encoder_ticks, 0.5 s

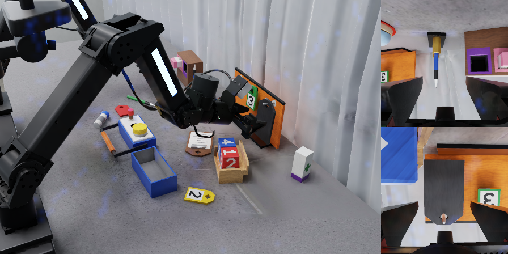R joints 14 138 75 46 17 5, 594 -153 103, 95 -6 -32, 7 100 0, 82. L joints 10 123 60 33 33 18, 518 252 114, 80 -40 -45, 45 89 0, 60. Camera 23 -833 611, 41 74 -53, 87 -49 0
2211,3616,2901,2572,2246,2110,82,2162,3450,2727,2426,2418,2254,60

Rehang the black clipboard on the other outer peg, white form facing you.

2217,3629,2914,2564,2264,2118,83,2118,3396,2648,2457,2479,2294,61
